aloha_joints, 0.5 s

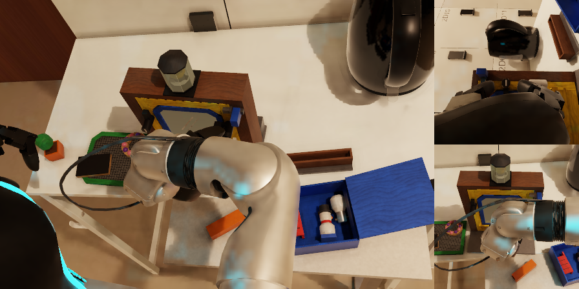R joints -85 -12 87 13 -62 -58 56, 318 -22 141, 78 -62 -1, -2 -1 -100, 35, tips -30 62 127, -28 105 123, -56 44 54. L joints -25 117 -62 -5 -25 -32 5, 211 268 169, -15 -32 -94, 92 -40 -1, 27, tips 7 67 131, 3 101 133, 43 41 59. Camera 22 -196 708, 44 27 -86, 21 -96 -20
[-0.432, 2.037, -1.076, -0.086, -0.431, -0.556, 0.090, 0.27, 0.007, 0.067, 0.131, 0.003, 0.101, 0.133, 0.043, 0.041, 0.059, -1.489, -0.208, 1.520, 0.224, -1.089, -1.010, 0.970, 0.37, -0.030, 0.062, 0.127, -0.028, 0.105, 0.123, -0.056, 0.044, 0.054]

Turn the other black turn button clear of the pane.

[-0.432, 2.037, -1.076, -0.086, -0.431, -0.556, 0.090, 0.34, 0.007, 0.068, 0.131, 0.003, 0.101, 0.133, 0.043, 0.041, 0.059, -1.493, -0.240, 1.520, 0.242, -1.147, -1.028, 0.895, 0.33, -0.030, 0.061, 0.127, -0.029, 0.106, 0.123, -0.056, 0.044, 0.054]
